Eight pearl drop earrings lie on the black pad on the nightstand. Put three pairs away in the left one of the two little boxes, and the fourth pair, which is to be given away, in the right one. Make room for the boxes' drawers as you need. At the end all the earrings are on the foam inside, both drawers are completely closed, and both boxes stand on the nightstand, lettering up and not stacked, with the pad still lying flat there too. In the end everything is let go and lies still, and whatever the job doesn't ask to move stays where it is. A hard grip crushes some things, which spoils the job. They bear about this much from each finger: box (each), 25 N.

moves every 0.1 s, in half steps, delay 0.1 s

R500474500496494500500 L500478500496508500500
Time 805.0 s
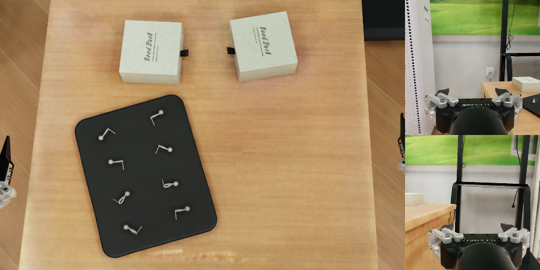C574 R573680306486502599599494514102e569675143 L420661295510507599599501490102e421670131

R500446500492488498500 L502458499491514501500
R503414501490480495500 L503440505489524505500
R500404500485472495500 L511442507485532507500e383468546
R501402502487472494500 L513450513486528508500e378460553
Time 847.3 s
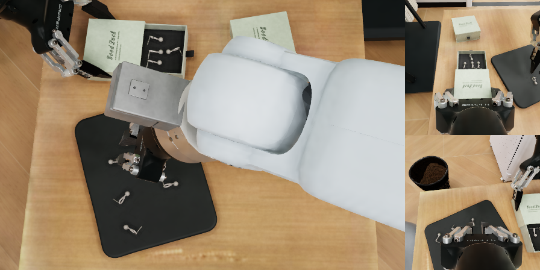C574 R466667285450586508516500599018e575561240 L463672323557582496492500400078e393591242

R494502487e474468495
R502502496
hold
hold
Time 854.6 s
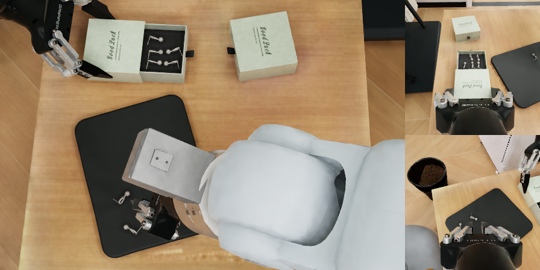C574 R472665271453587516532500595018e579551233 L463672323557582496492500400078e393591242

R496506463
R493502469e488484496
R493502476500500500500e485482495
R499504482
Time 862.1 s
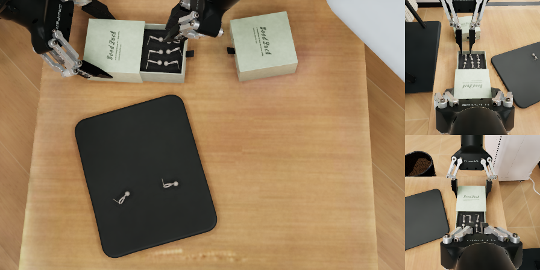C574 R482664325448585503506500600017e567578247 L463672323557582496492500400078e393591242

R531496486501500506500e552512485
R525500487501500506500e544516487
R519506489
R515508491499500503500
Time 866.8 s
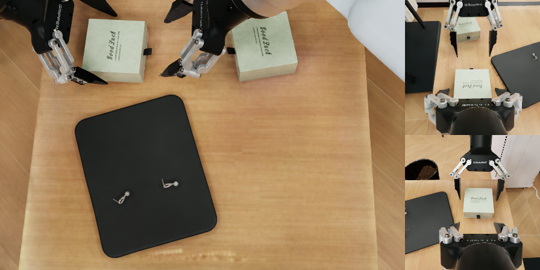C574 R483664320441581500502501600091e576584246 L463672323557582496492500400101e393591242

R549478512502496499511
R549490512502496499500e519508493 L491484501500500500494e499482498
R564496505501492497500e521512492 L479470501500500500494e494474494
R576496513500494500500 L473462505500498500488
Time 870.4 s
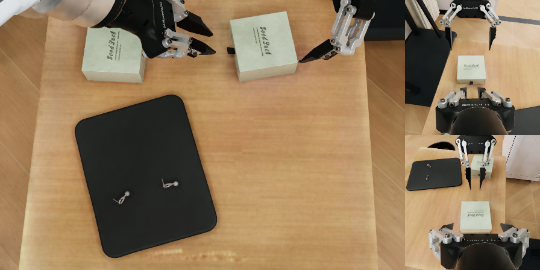C574 R520662325444582491485501599101e580584244 L497663321558581509514500401025e398583245

R489514497
R480528494
R483526492
R485526491
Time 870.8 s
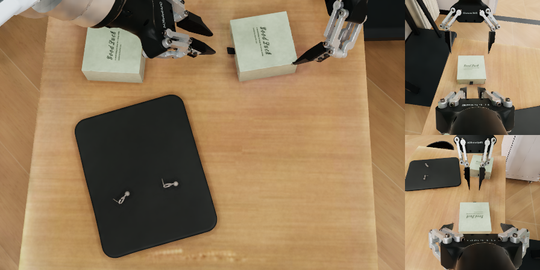C574 R518664324443582492485500599101e580584244 L497663321558581509514500401025e398583245

R485524495
R484526493
R487522494
R490518495
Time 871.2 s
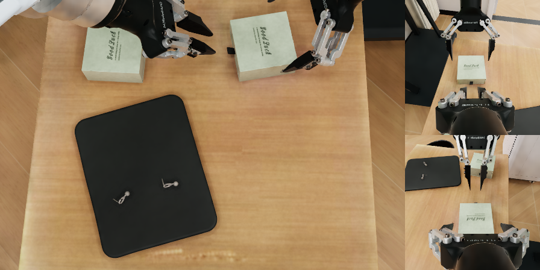C574 R515668324443582492485500599101e579586244 L497663321558581509514500401025e398583245

R492518495
R492518495
R491518496
R492514495
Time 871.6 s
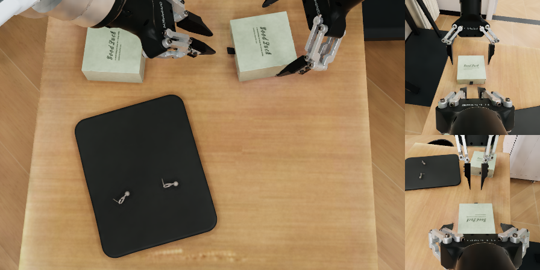C574 R514671324443582491485500599101e579587245 L497663321558581509514500401025e398583245

R498508497500498500494
R501506497500498500494
R501506497500500500488
R499504498500500500488
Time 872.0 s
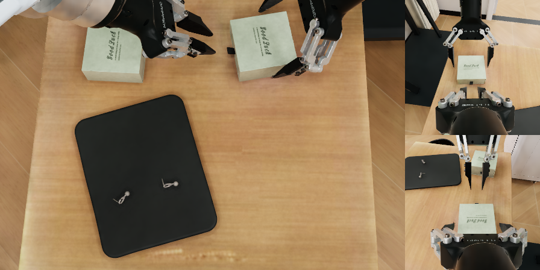C574 R513672323443582491484500599094e579587245 L497663321558581509514500401025e398583245

R501504497500500500488
R503502501500500500488
R503502501500500500488e496492500
R500500500500500500490
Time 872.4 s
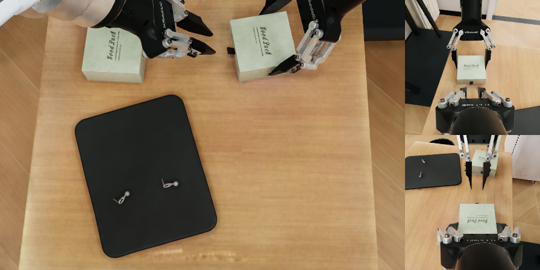C574 R513672323443581491485500599078e578587245 L497663321558581509514500401025e398583245

R501500502501500497494
R498500501500500500494
R498500501500500500494
R500500500500500500504
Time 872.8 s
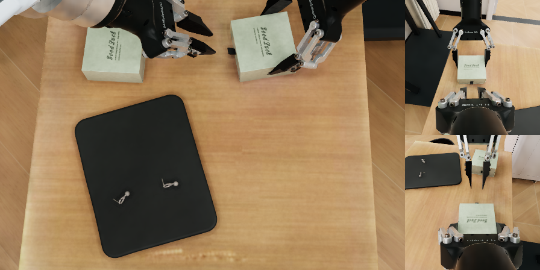C574 R513672323443582491484500599078e578587245 L497663321558581509514500401025e398583245

hold
L510518501
L522536501
L527542498
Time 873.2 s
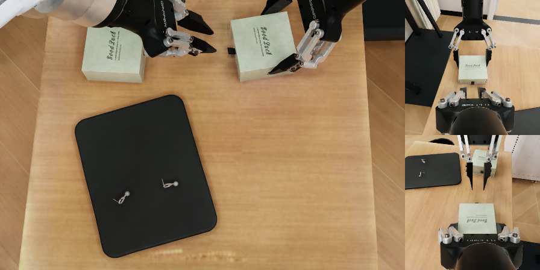C574 R513672323443582491485500599078e578586245 L498664322558581509515501401025e398584245

L522532498
L514522501
L513518499
L512514500e513492506
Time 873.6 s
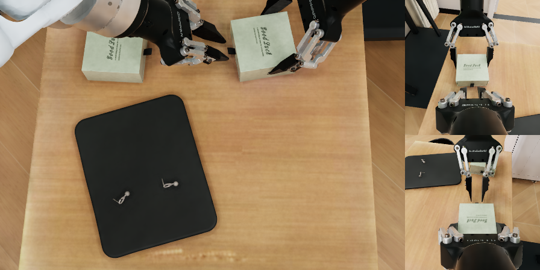C574 R513672323443582491484500599078e578586245 L501670322558581509515500401025e401587247

L512512500e513490506
L501508502501500502494
L500504500500500500494
L502502499500500500488
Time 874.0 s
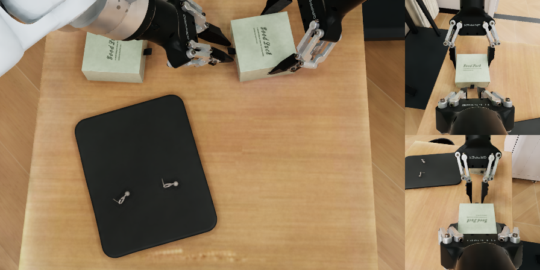C574 R513672323443582491484500599078e578586245 L503672322558581509515500401021e403586248

L501502497500500500489
L488502496500500500491
L475502494498500501495e488486491
L456502494e477484486
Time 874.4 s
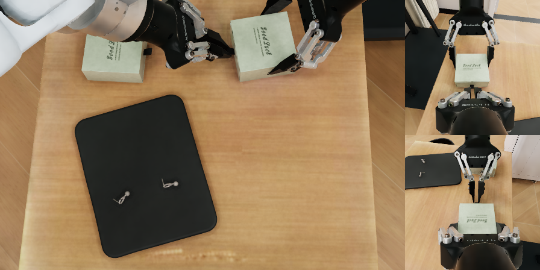C574 R513672323443582491484500599078e578586245 L502672321559581509515500401009e402586247

L445502491
L444502492
L448502492
L461502493
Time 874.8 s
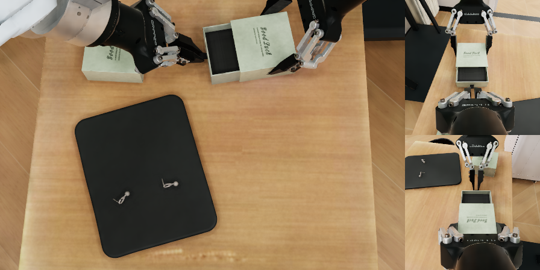C574 R513672323443582491484500599078e578586245 L492672320558581509515500401009e396584244

L472502496
L485500498500500500511
L493500500500500500511
L493474497501500502508
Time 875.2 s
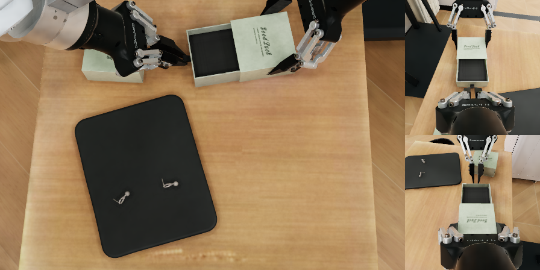C574 R513672323443582491484500599078e578586245 L487672319558581509515500401014e393583242

L491448494
L490454469501498506500
L492476441499496510500
L498490424498498508500
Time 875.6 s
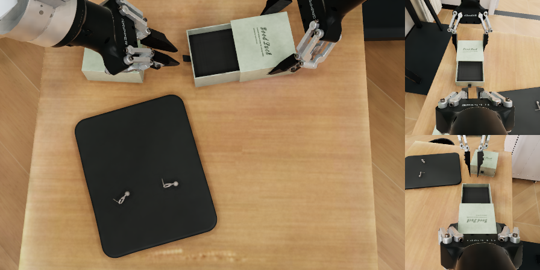C574 R513672323443582491484500599078e578586245 L485665316555583510517501402018e390579238

L498494424497496507500
L495500423497496507500
L497500422498498508500
L496502420498498508500e479468469
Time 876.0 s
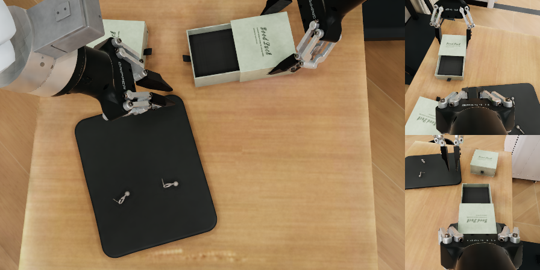C574 R513672323443582491484500599078e578586245 L483664301550586511521500402018e383577232

L497504422500498507500e484464470
L491508431498498508500
L495508449497498507500
L498504462
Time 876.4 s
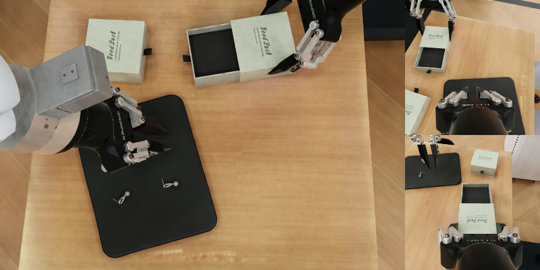C574 R513672323443582491484500599078e578586245 L482665288545588511524500403018e379572226

L497504464499498503500e502468487
L498504466500498504500e507460489
L496504474501500506500
L497504476
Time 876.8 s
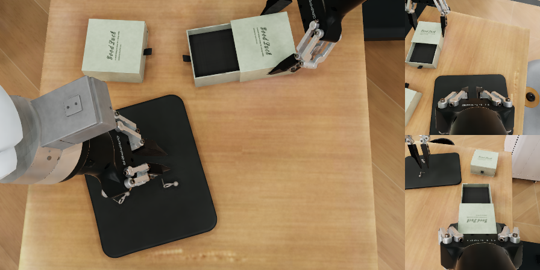C574 R513672323443582491484500599078e578586245 L482666281543590512525501403018e379567223

L497502480e511470495
L497502483499498503500e516460495
L496502486
L497504483
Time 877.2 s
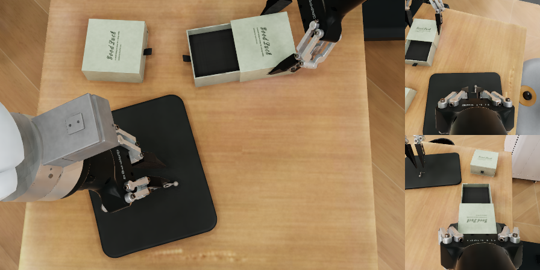C574 R513672323443582491484500599078e578586245 L481666278542590512526501403018e380563222

L498504485e517468497
L498502492e518468499
L495502499
hold
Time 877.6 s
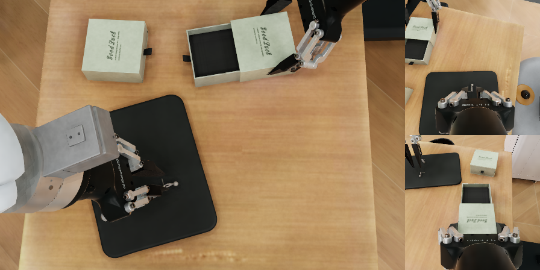C574 R513672323443582491484500599078e578586245 L481667276542590512526500404018e382559222

hold
hold
L508512502
L516524504
L517526501e539478525
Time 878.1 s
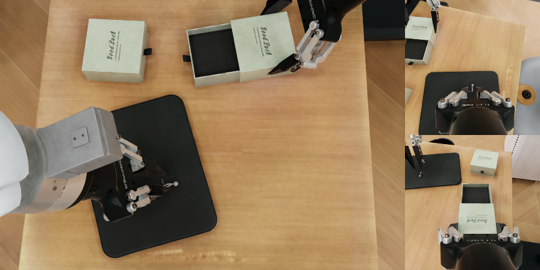C574 R513672323443582491484500599078e578586245 L482668276541590512526501403018e383558223

L513522502e540468520
L499516505
L498512504
L501506502e526476508
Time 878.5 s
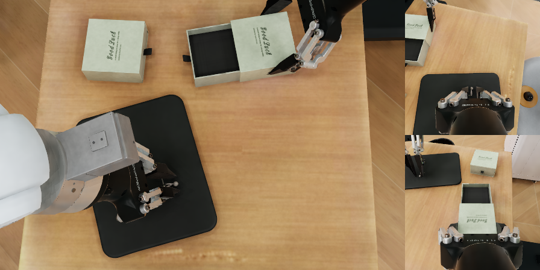C574 R513672323443582491484500599078e578586245 L484672276541590512526501403018e389554226

L502506499e532470506
L497504502499500503494
L496504500499500503494
L496504500498498501491
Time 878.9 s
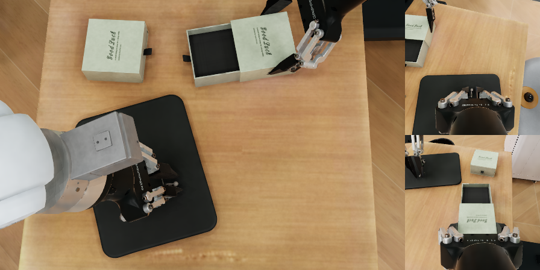C574 R513672323443582491484500599078e578586245 L485673277541590512526501403014e393550227

L496504498498500501492e520480502
L499490498498500501494e522470494
L498478497498500501495
L502458508
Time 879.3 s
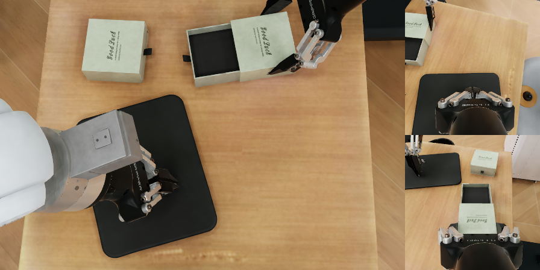C574 R513672323443582491484500599078e578586245 L484671276541591511526500403004e395547226

L503448512
L505462516e514472484
L505482511503500498504e515480493
L500496504
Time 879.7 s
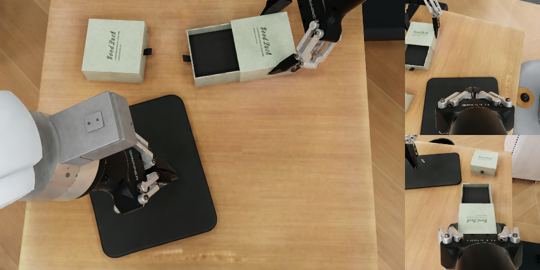C574 R513672323443582491484500599078e578586245 L485665278541591511526500403004e396544223

L501498502
L504498502
L504498502
hold
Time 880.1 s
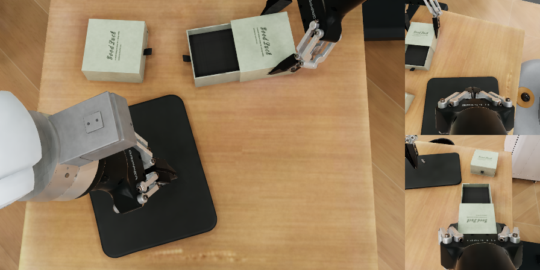C574 R513672323443582491484500599078e578586245 L485665278541590511526500403004e396543223

hold
L508490528
L514480554500498500500
L519482573
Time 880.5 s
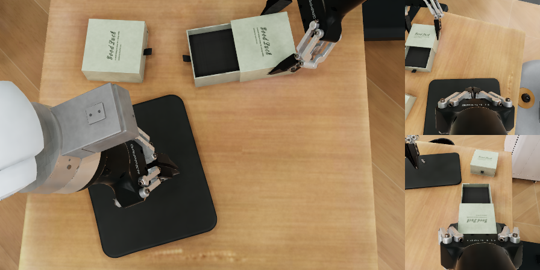C574 R513672323443582491484500599078e578586245 L486664281541590511526500403004e399543224

L520492575
L515498563500498500500e544500530
L516498565e545502528
L515500571501496502500
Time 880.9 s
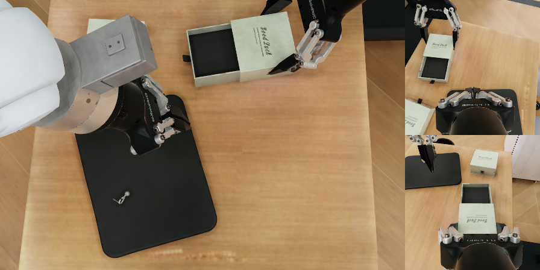C574 R513672323443582491484500599078e578586245 L490661295541590511527500404004e407543231

L512502565
L515500563
L517500570
L516500565500498500500
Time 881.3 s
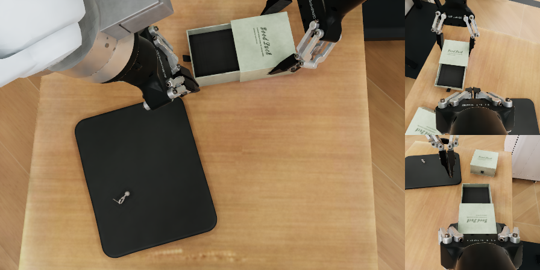C574 R513672323443582491484500599078e578586245 L492662307541591512528500404004e414546237

L515500559
L515502559502498499500
L512506551
L508508540
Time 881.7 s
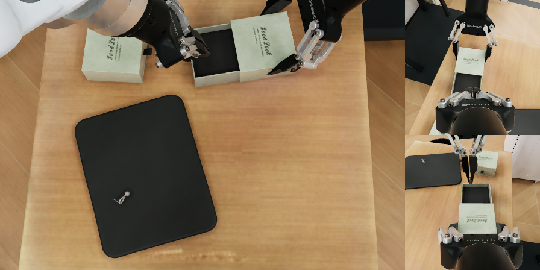C574 R513672323443582491484500599078e578586245 L495662318541590512529500404004e420550242

L507510526
L506514517500498500500
L504520507
L503522501
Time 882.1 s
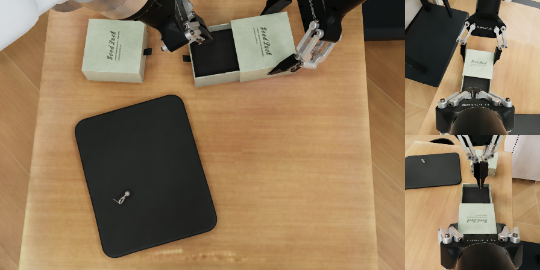C574 R513672323443582491484500599078e578586245 L496665323540591513530500405004e423553245

L502520499
L502518499
L502516499
L502516499
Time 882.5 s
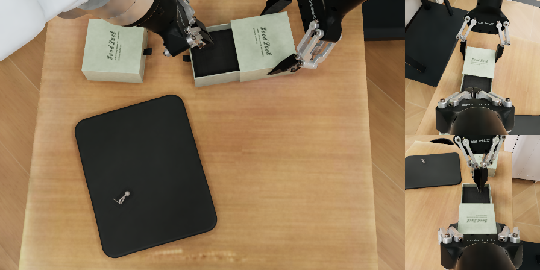C574 R513672323443582491484500599078e578586245 L496668323541590513530500405004e424555246

L502510499500500500514
L500506500500500500510
L500502500500500500507
hold
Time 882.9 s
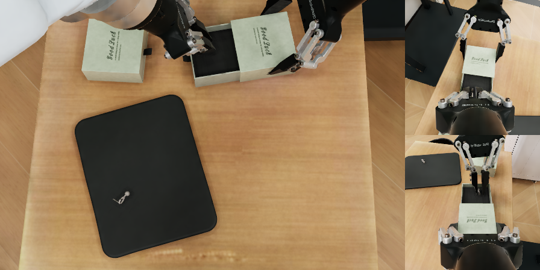C574 R513672323443582491484500599078e578586245 L496669323541590513530500405014e423555246

L497474495500498500505
L495446489500496500505
L481454469500492500500
L469482446500490500500
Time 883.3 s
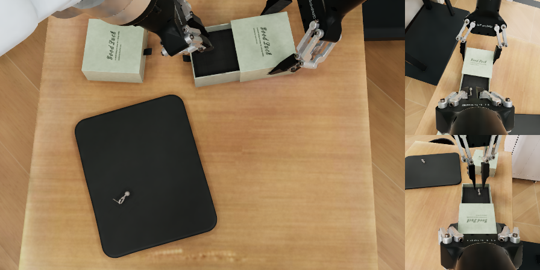C574 R513672323443582491484500599078e578586245 L495663322540591514533500405018e422552244

L463502429498490501500e440472459
L476502449498494501500
L479500450499492498500
L469500442499488498500
